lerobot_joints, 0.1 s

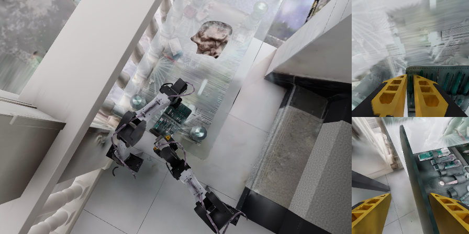R joints 70 117 61 12 3 1, 179 159 15, 29 66 -69, 92 -39 1, 67. L joints -14 124 93 -52 0 -3, 426 210 17, 12 -2 -99, -18 -98 -1, 10. Camera 226 88 1043, 12 6 -99, 46 -89 0
{"right_j1.pos": 70.0, "right_j2.pos": 116.8, "right_j3.pos": 61.2, "right_j4.pos": 12.2, "right_j5.pos": 3.1, "right_j6.pos": 1.0, "right_grip.pos": 71, "left_j1.pos": -13.8, "left_j2.pos": 123.9, "left_j3.pos": 92.7, "left_j4.pos": -52.0, "left_j5.pos": -0.4, "left_j6.pos": -3.1, "left_grip.pos": 10}

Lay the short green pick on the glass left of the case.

{"right_j1.pos": 70.0, "right_j2.pos": 118.4, "right_j3.pos": 59.4, "right_j4.pos": 11.3, "right_j5.pos": 2.6, "right_j6.pos": 2.1, "right_grip.pos": 70, "left_j1.pos": -13.8, "left_j2.pos": 125.0, "left_j3.pos": 92.0, "left_j4.pos": -52.1, "left_j5.pos": -0.3, "left_j6.pos": -3.1, "left_grip.pos": 9}
